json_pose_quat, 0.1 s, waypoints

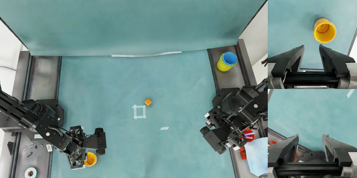R -140 -281 207, -10 13 -99, 84 54 -1, 45. L -163 239 144, -3 -3 -100, -100 -9 3, 28. Camera -240 20 976, 37 0 -93, -6 -100 -2
{"right": {"position": [-0.140, -0.281, 0.207], "rotation": [0.074, -0.480, -0.874, -0.032], "gripper": 0.045}, "left": {"position": [-0.163, 0.239, 0.144], "rotation": [0.021, 0.737, -0.675, 0.001], "gripper": 0.028}}

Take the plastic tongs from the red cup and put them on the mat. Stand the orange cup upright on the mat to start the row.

{"right": {"position": [-0.152, -0.355, 0.197], "rotation": [0.036, -0.378, -0.925, -0.009], "gripper": 0.037}, "left": {"position": [-0.170, 0.239, 0.117], "rotation": [0.010, 0.737, -0.676, 0.000]}}
